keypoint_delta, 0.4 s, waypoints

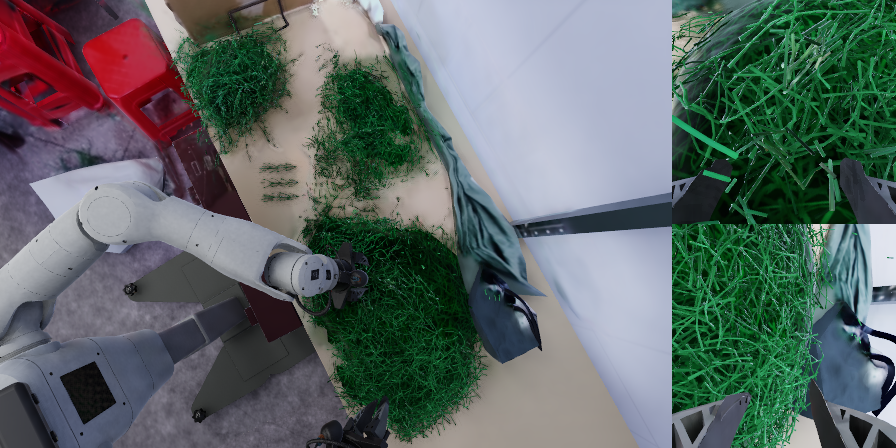R 92 767 -324, 54 66 53, 57 -75 35, 36. L 72 862 -59, 60 80 -8, -12 0 -99, 60. Camera 1029, 0 100 8, 100 0 0

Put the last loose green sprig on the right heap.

R500500500497503499503496502 L494493500500500495501500505
